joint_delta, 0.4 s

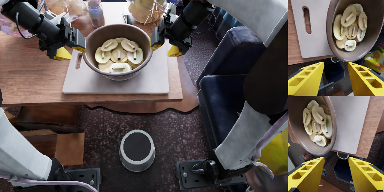R joints 9 109 98 -69 -22 16, 382 -101 595, 9 41 -91, -6 -91 -41, 56. L joints 4 111 100 -76 25 -1, 384 188 594, 9 -41 -91, 5 -91 42, 54. Camera 15 3 983, 45 -7 -89, -8 -100 4

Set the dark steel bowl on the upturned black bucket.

R498583631466493453499 L507588638461511545499
